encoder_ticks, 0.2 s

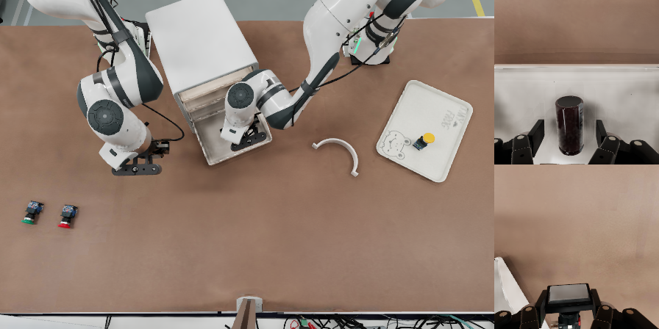R joints 20 17 4 -108 -1 115 22, 522 -294 185, -16 -6 -98, 6 -100 6, 53. L joints -39 44 -17 -93 4 132 -76, 386 -29 39, -16 -7 -99, 38 -92 0, 63. Camera 867 25 1045, -33 -2 -94, 0 100 -3
2270,2236,2098,816,2040,3358,2295,53,1609,2545,1850,986,2096,3553,1181,63

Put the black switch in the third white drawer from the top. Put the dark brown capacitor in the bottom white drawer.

2270,2236,2098,816,2040,3358,2295,13,1611,2548,1847,991,2093,3548,1184,62
